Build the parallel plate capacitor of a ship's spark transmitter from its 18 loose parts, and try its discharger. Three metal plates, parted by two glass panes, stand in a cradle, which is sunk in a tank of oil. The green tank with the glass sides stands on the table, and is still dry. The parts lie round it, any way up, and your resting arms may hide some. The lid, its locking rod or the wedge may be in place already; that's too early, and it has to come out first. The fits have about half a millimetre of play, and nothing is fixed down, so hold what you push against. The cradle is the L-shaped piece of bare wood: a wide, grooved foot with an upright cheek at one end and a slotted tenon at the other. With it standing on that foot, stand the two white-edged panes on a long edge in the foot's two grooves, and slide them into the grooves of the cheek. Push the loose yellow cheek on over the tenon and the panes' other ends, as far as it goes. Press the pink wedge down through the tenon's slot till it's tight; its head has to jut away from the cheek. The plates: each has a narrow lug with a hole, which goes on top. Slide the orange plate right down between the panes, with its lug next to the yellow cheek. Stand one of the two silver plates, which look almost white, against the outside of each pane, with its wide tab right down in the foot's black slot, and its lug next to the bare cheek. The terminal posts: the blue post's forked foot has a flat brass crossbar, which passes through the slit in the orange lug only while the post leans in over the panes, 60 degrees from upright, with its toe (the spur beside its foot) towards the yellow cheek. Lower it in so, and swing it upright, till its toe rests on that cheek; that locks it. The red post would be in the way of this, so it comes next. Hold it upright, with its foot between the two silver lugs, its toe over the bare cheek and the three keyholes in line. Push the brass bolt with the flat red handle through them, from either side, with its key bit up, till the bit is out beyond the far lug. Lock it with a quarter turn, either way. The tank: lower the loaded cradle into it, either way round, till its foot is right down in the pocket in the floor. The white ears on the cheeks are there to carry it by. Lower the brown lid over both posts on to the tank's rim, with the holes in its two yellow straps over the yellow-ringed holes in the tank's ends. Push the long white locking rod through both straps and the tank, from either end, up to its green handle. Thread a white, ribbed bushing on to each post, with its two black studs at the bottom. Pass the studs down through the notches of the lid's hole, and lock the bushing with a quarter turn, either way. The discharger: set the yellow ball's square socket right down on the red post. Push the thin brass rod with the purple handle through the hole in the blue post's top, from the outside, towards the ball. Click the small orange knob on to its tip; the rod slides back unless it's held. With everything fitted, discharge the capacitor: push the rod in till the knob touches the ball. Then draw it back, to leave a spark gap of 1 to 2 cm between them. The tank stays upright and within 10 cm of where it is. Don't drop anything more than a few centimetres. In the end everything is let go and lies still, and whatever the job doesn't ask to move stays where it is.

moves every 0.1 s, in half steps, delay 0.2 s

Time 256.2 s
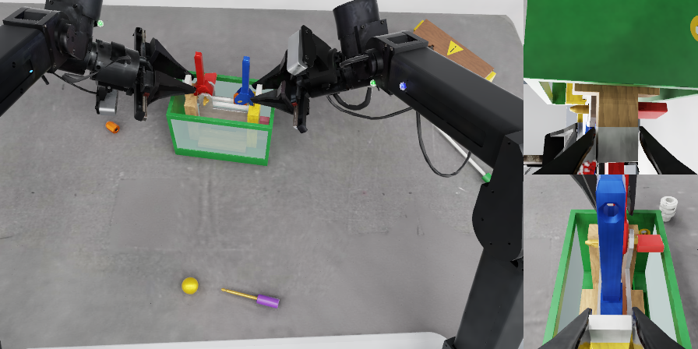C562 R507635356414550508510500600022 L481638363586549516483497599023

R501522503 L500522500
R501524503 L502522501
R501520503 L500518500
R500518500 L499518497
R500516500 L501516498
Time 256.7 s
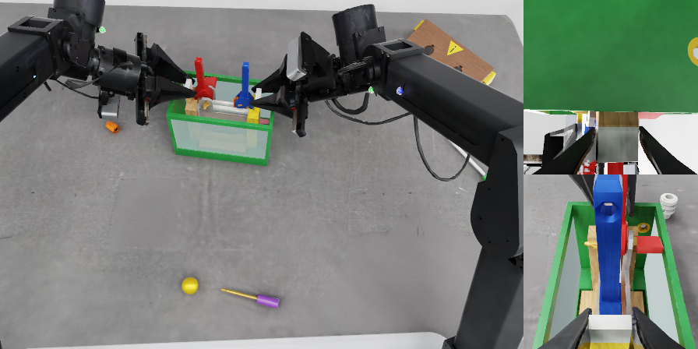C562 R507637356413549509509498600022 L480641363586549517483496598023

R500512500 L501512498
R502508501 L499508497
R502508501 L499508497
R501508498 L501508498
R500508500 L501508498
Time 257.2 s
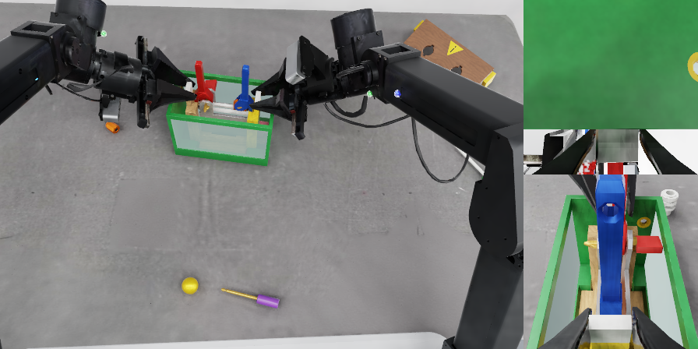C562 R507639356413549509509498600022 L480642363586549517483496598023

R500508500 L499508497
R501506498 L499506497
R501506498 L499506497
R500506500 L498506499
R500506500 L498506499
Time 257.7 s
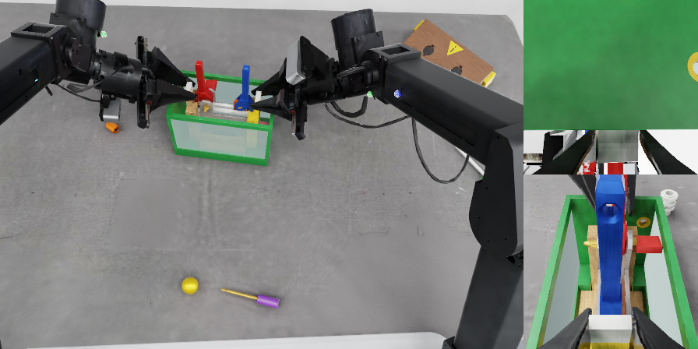C562 R507639356413549509509498600022 L481642363586548517483496598023

R500506500 L498506499
R500504500 L499506497
R500504500 L498504499
R500504500 L498504499
R500504500 L498506499
R500504500 L498504499
R500504500 L498504499
R502504501 L500504500
L500504500
L498504499
L498504499
hold
R500502500 L500502500
R500500500 L500500500500500500490
R500500500500500500518 L500500500500500500517
R500500500500500500518 L500500500500500500517
R500500500500500500514 L501498498498500499513
R504488508 L509486494496502492500
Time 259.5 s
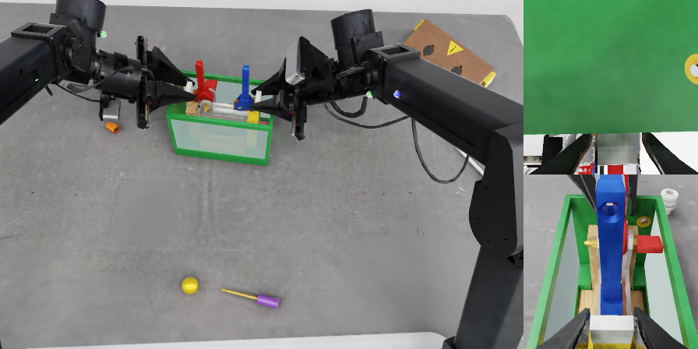C562 R506641355414550507509500600037 L480644364585550518483493598037

R506488509 L508488496496500495500
R504488508 L508488496497502493500
R503490507 L508490496
R507488505 L499486494
R511484502 L489484495
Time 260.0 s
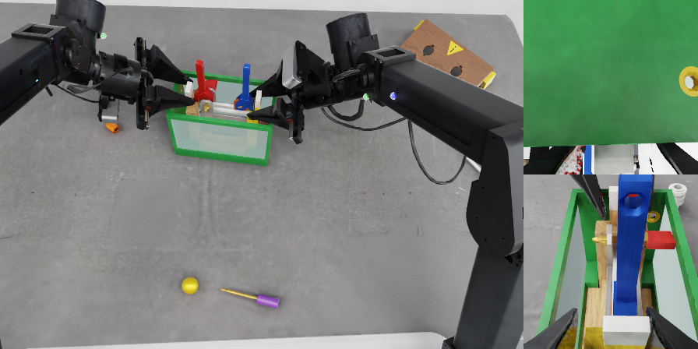C562 R506641355414550507509500600038 L480644364585549517483495598038

R527478499 L467476495
R541474497 L451466493
R568476500503504499514 L452466492
R586482506506508499514 L461470490
R605498516509514497523 L481480492
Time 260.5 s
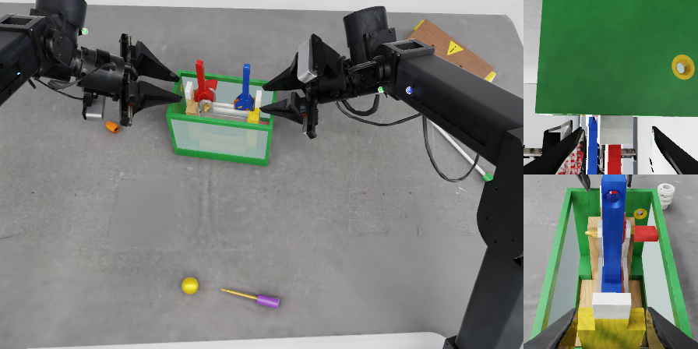C562 R514637356414550511511498599045 L472639363586548518482496598038

R616512526513520495517 L493488495
R624522534517524492525 L501492498
R627524541521526490518 L503492499
R630526543521526490525 L503492499
R629526545521526490518 L503492499
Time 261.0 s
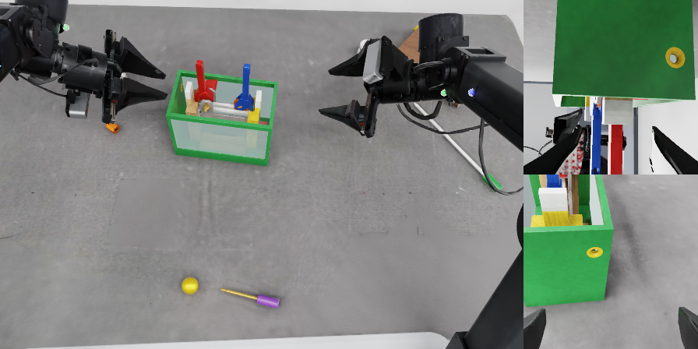C562 R543640362421553531529487595083 L469638362586548517483497598038

R629526545521528490514 L502494501
R629530545521528490507 L502496501
R631530546520528489500
R632530544520528489500
R632530544520528489500
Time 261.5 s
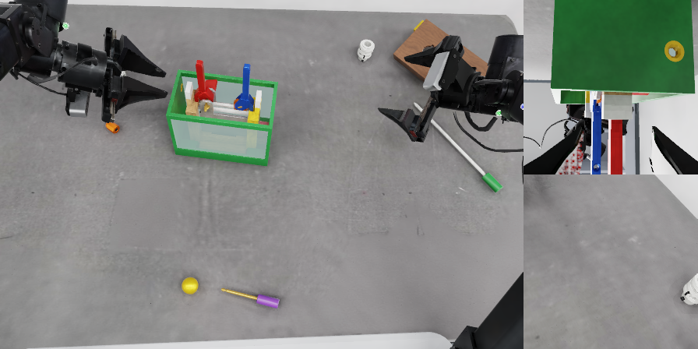C562 R574647372436551557549470582106 L470637362586548517483496598038

R632528544521528490500
R620524541518526491500
R606520536516524494500
R574512526511516495500
R549510517507512497500
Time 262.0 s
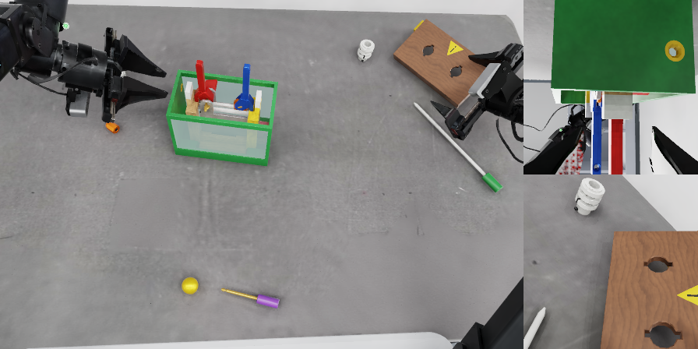C562 R603655381455546577563455563106 L470637362586548517483496598038

R522504510504504501500
R507504505
hold
hold
hold
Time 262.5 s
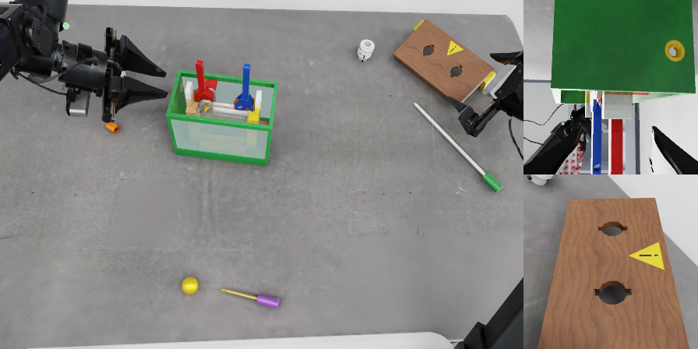C562 R610656383460544580565451559106 L470637362586548517483496598038

hold
hold
hold
hold
hold
R497508512
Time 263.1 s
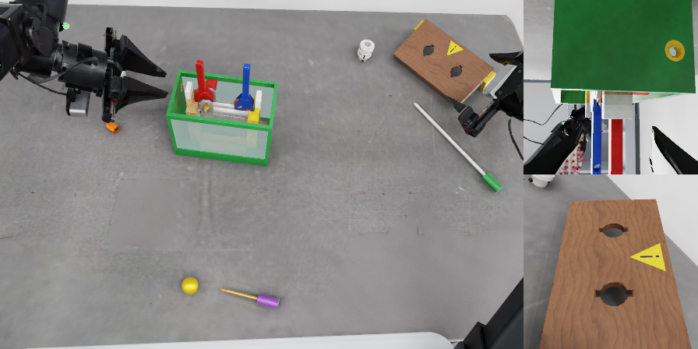C562 R609656383459543580565452559106 L470637362586548517483496598038

R490512525
R484518538499502497500
R485518543
R487518540
R492512526
R498508521
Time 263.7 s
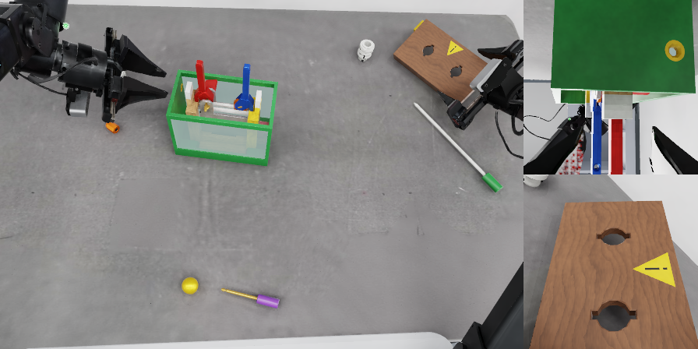C562 R605660391459544580564452560106 L470637362586548517483496598038

R496508519
R495510518
R496508517
R499506516
R498506513
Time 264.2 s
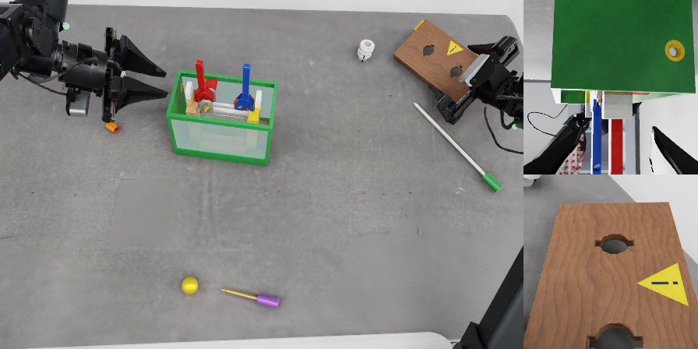C562 R604662395459544580565452559106 L470637362586548517483496598038

R495508514
R497506512
R499502509500502500460
R504500505500502500460
R502502501500502500460
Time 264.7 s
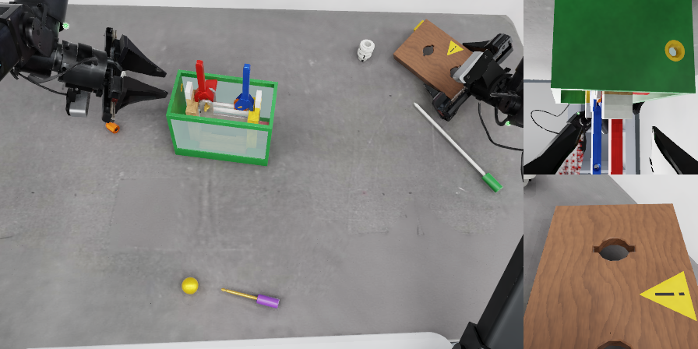C562 R603663397459543580565452559096 L470637362586548517483496598038

R502502501500502500460
R502502501500502500460
hold
hold
hold
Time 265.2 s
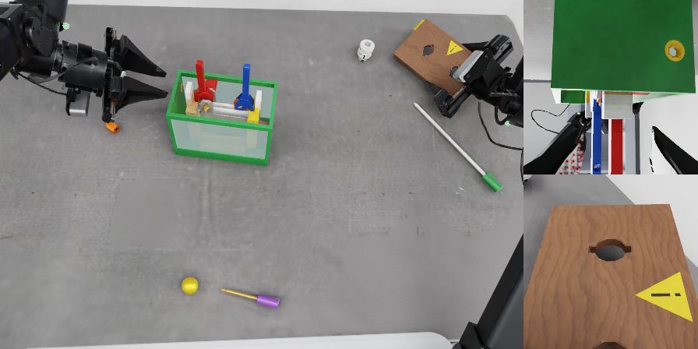C562 R603663397460543581565452559096 L470637362586548517483496598038

hold
R500494500 L491492492491494499509
R500488500 L484486484483488496509
R489466495497498501490 L465470466464474490520
R477446491497496501490 L451460454449464487516
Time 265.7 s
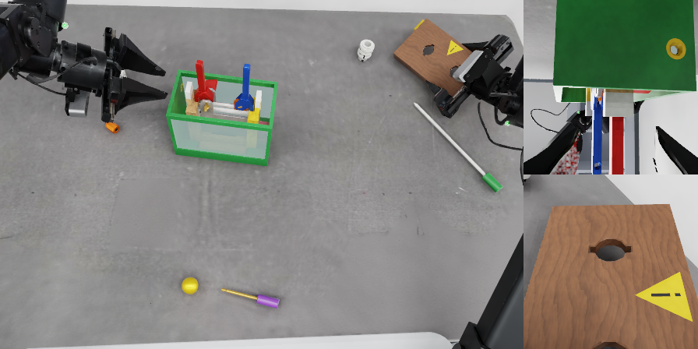C562 R603663397460543581565452558096 L469635361586547518481498598046

R452420484496490502490 L437448443435454482516
R436402480498486503490 L433444435425450478509
R413394472495480504490 L439448437427452476500
R401394464494478505490 L447456439430456479500
R396394460493476507490 L464470453448468484500
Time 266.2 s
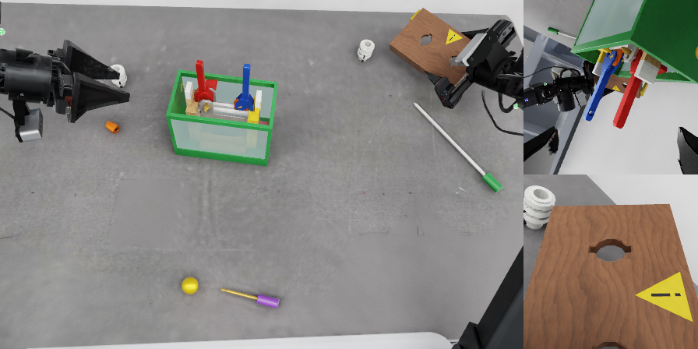C562 R594649393455548575564458565096 L454623348585546526453543577069

R396392460494476508490 L476480464460478487500
R397392459493476507490 L491492482477488491500
R398392457493478507490 L498500489486494495500
R400392455492478509490 L502502494492498497500
R400392455492478509490 L501502496
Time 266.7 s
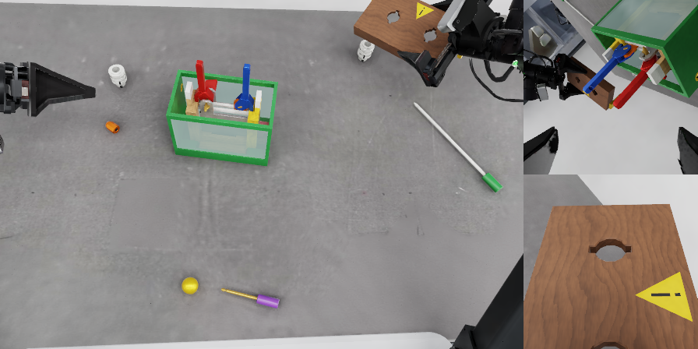C562 R571626386442552563554467577096 L448619342584546529446563556069

R396406450490478510490 L501500496
R392420448490476510490 L501502496
R385444445489474512490
R380462445488474511490
R374484443487474513490
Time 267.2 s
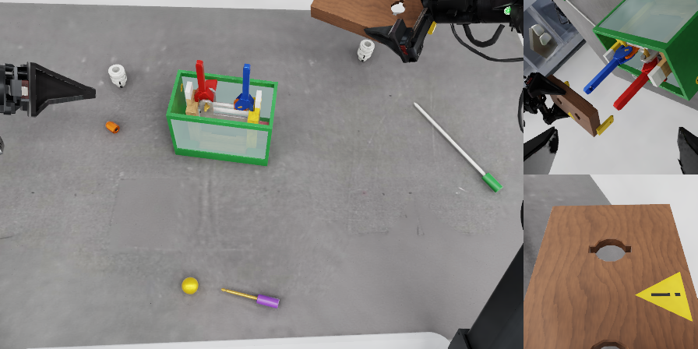C562 R547609377430554548542477588096 L448619342584546528446564555069

R373494445488474514490
R372500446488474514490
R373494449491474513490
R375498448491474513490
R381500450488474514490
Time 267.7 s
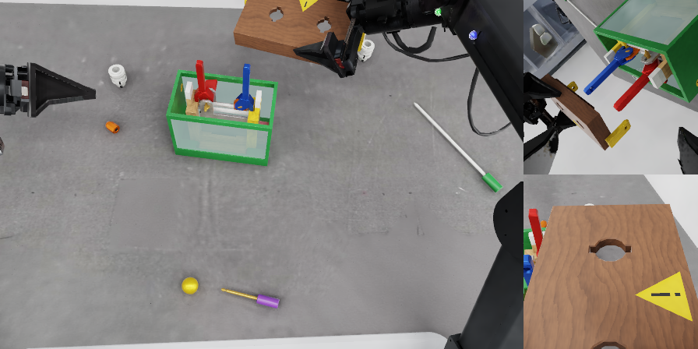C562 R518611366420554526526492596096 L448619341584546528446565554069

R405498462492478512490
R427498469495482511490
R456492479500488510490
R478488490503494509490
R491484496504496508490
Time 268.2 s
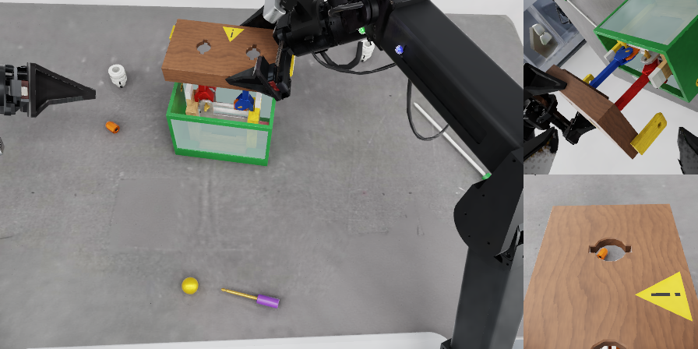C562 R497616357415552509512502599096 L448619341584546528446565554069

R493478495504496508490
R496476495505496506490
R496476495505496506490
R496476495505494506490
R496476495505496506490
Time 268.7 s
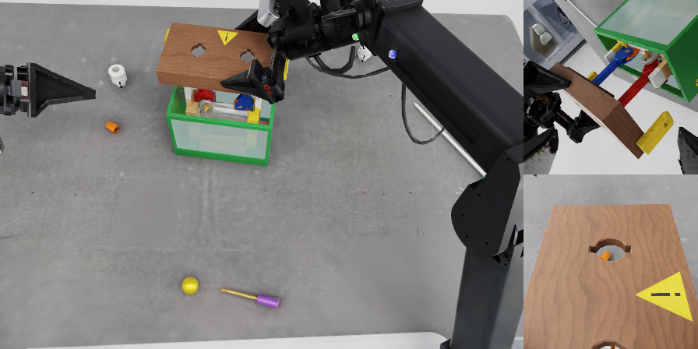C562 R497617358415552510513502599096 L448619341584546528446565554069

R496480495504496505490
R499488497
R499494497
R499496497
hold
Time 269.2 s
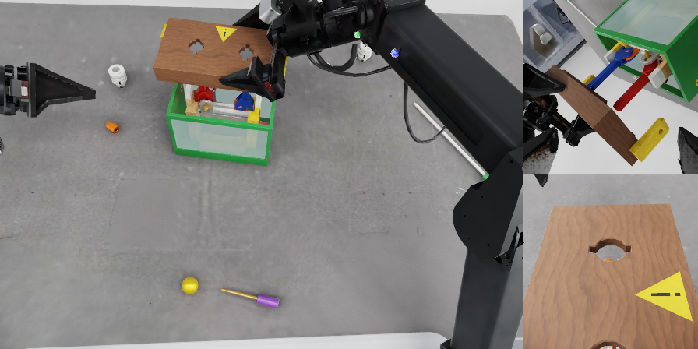C562 R497614357414549509511501599096 L448619341584546528446565554069

hold
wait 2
R501506503500504500490
R501510506499506502490
R502512508497508501490
R502510508498508499490
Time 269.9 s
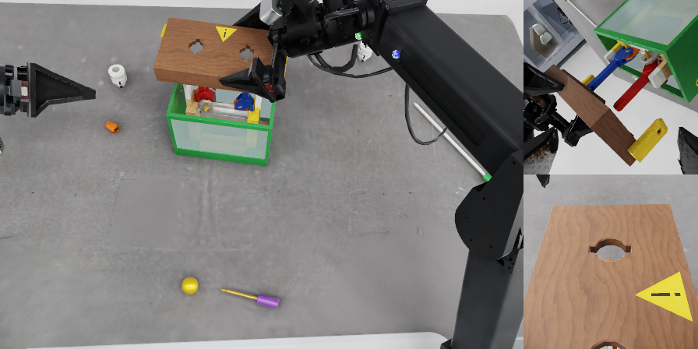C562 R497615357413549510512501599096 L448619341584546528446565554069

R502514508501506498490
R502518508
R502524508
R503524507
R501520506
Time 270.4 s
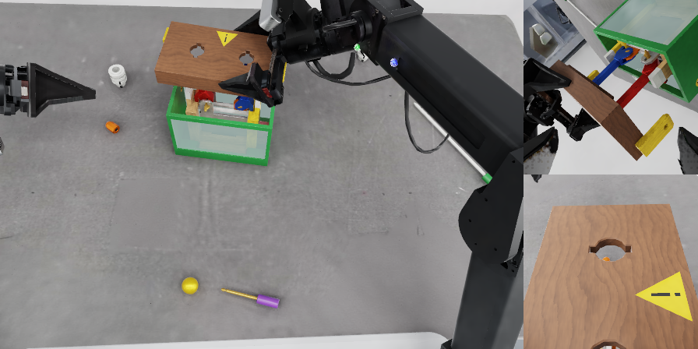C562 R497618357413548511514502599096 L448619341584546528446565554069

R501516506
R502514508
R502516508
R501516506
R501516506
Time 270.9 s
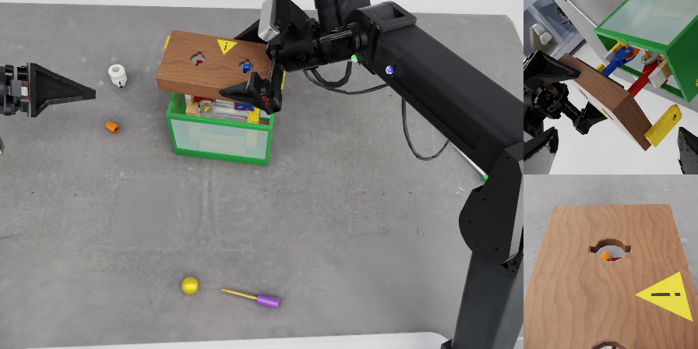C562 R497622357413548511514502599096 L448619341584546528446565554069

R501512506
R501508506
R501506506
R501504506
R501504506
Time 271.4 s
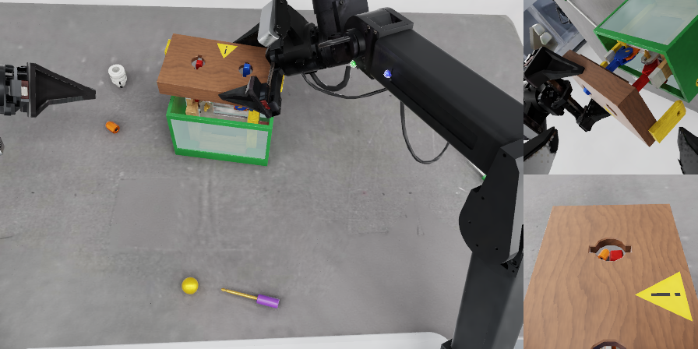C562 R497623357413548511514501599096 L448619341584546528446565554069

R503504507
R502504504
hold
R500506500498498499490
R500508500498496499490
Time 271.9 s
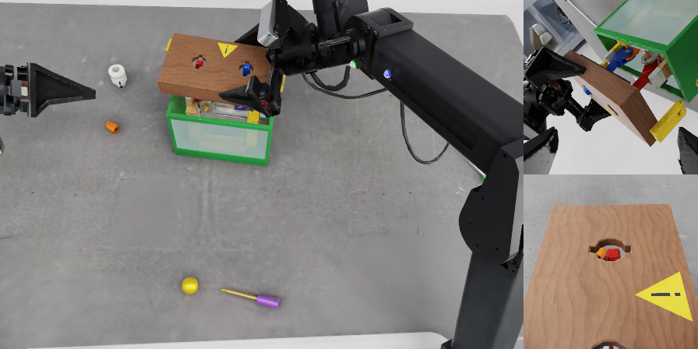C562 R497624358414549512515501599096 L448619341584546528446565554070

R499514497498492499490
R499520494499488502490
R499524494499490502490
R499526494
R496530495
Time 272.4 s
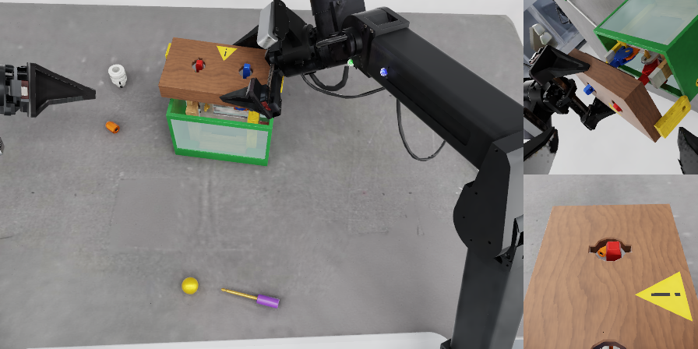C562 R497626358413549509511501599096 L448619341584546528446565554070

R498534496
R499530497
R498522499
R497520498
R498520499
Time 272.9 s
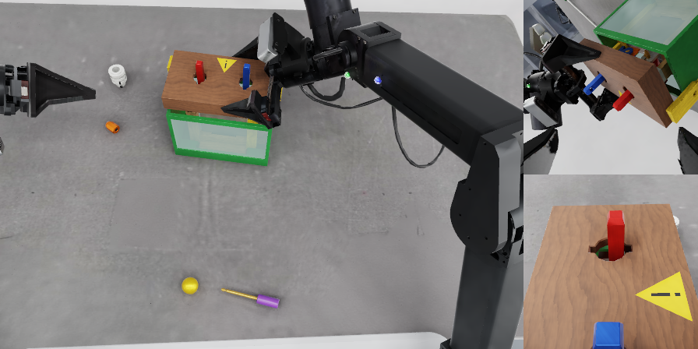C562 R497632358413549508510501599096 L448619341584546528446565554070

R499520497
R499518497
R498516499
R498514499
R498508496
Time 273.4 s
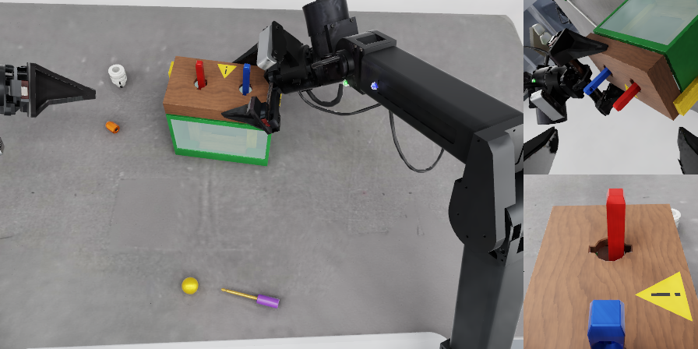C562 R497635358413549508510501599096 L448619341584546528446565554070

R498506496
R499506497
R499506497
R499506497
R498504499
R498504499
R500504500
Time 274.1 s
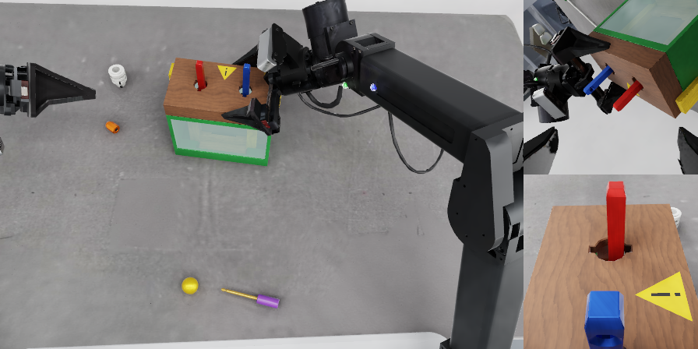C562 R497636358413549508510501600096 L448619341584546528446565554070

R502504501
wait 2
R500502500
R500500500
R500500500500500500514
R500500500500500500514
R500500500500500500511
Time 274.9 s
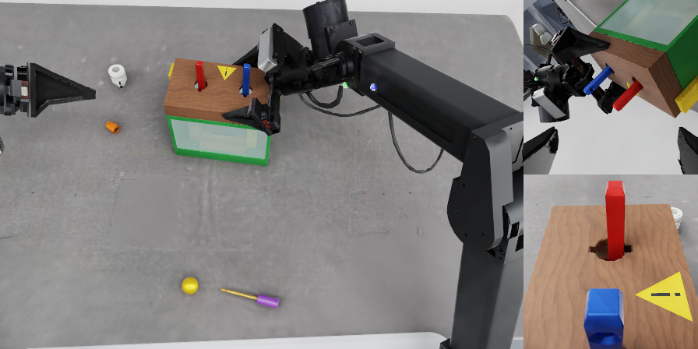C562 R497636358413548507509501600097 L448619341584546528446565554070

hold
hold
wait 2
R506494499
R508488498
R518472495
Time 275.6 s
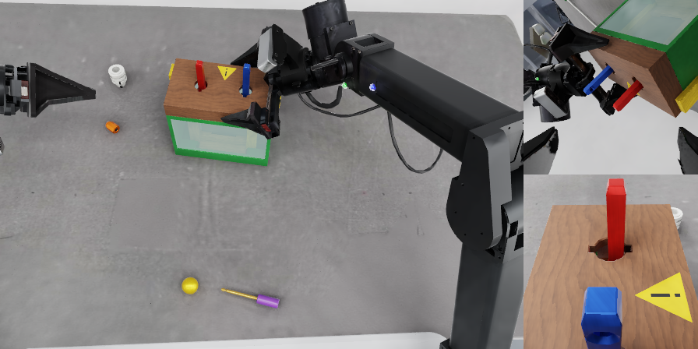C562 R497637358413548507509501600108 L448619341584546528446565554070

R529458496501502498500
R559454492497508493485
R579456487492512490485
R607472479490520483476
R623490473486524478483
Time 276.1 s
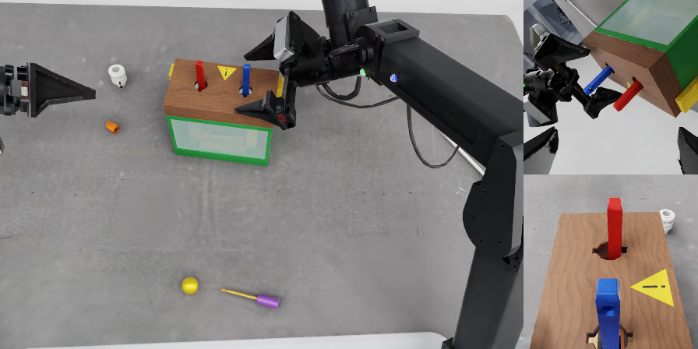C562 R506627357414551510513502599095 L448619341584546528446565554070

R632498470484528474475
R636502467482528473483
R637502466482528473476
R639502464482528473483
R635510462482528473484
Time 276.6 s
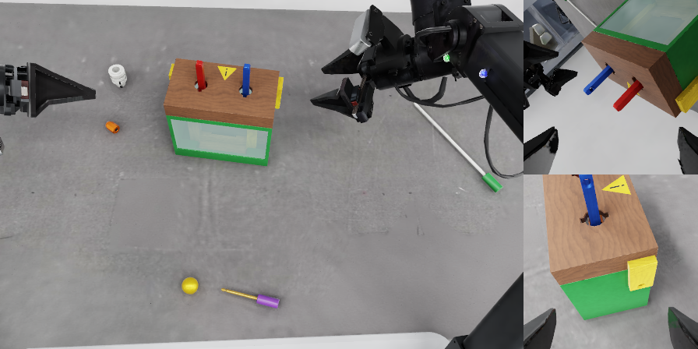C562 R537624351428566521536509593055 L448619341584546528446565554070

R633516462482528473491
R629530464484526474500
R627542463483526476500
R624554464483524476500
R622560467484524477500
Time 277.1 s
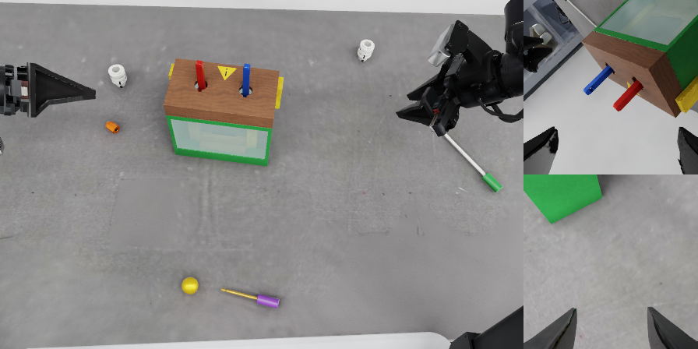C562 R568628344448582526559511580039 L448619341584546528446565554070

R621562469485524475500
R622564470485524475500
R624566471485524475500
R622564470486524478500
R609556473488520479500
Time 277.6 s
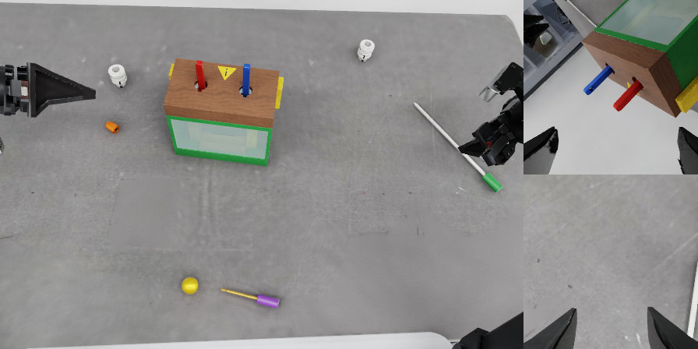C562 R596642338470592524576508564039 L448619341584546528446565554070

R595550475488518482500
R566536482490512486500
R546524486492510490500
R521512490496504495500
R509506494
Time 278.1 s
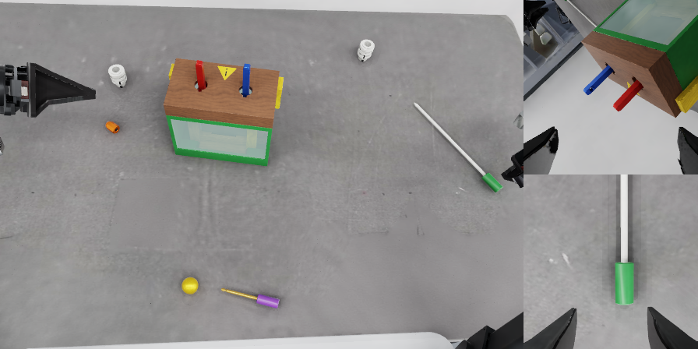C562 R615652334484597520585503553039 L448619341584546528446565554070

R501502496
R499502494
R499502494
R499502494
R501502496
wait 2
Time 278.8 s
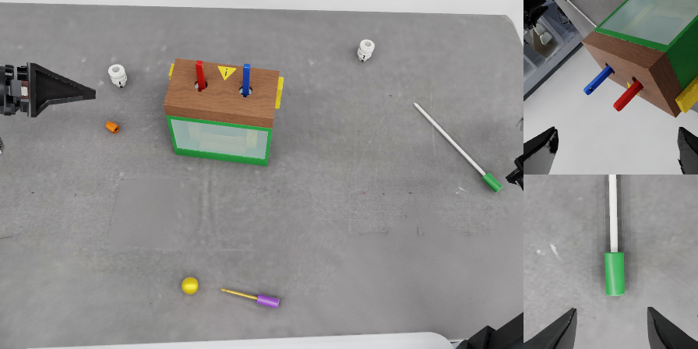C562 R616653334485597520585502552039 L448619341584546528446565554070

R499514502
R497530508
R498546513
R499548516
R500542514501500498500
R501528513
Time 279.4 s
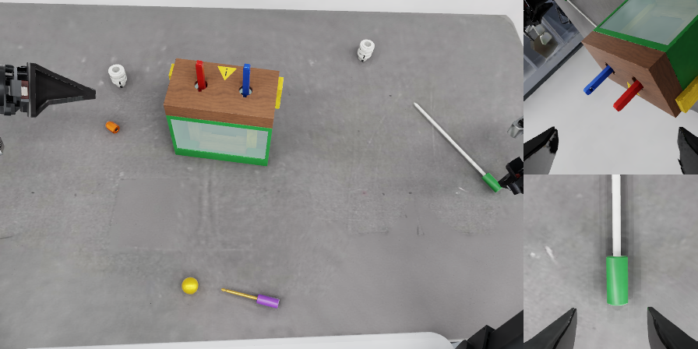C562 R616661335485597519585503553039 L448619341584546528446565554070

R500522510
R499522509
R497522508
R498520506
R500516507
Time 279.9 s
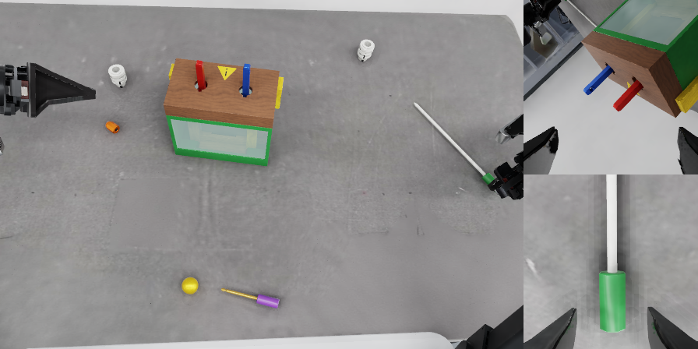C562 R615667336485597519584502554039 L448619341584546528446565554070

R498516506
R498516506
R498516506
R499510504502500501461
R499504502502500501461
